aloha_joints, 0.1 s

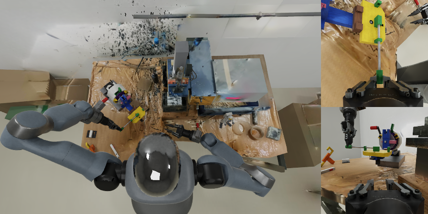R joints -74 35 -4 107 31 22 -29, 300 -40 77, 36 92 -16, 93 -37 -1, 27. L joints 92 43 -18 -113 -97 20 42, 275 256 136, -16 -51 -84, -61 -62 50, 14. Camera -16 -15 1283, 36 1 -93, -1 -100 -1
[1.598, 0.747, -0.310, -1.975, -1.698, 0.346, 0.737, 0.14, -1.298, 0.604, -0.065, 1.859, 0.537, 0.379, -0.499, 0.26]

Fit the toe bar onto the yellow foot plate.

[1.612, 0.751, -0.328, -1.970, -1.708, 0.352, 0.729, 0.00, -1.298, 0.604, -0.065, 1.859, 0.537, 0.379, -0.499, 0.26]
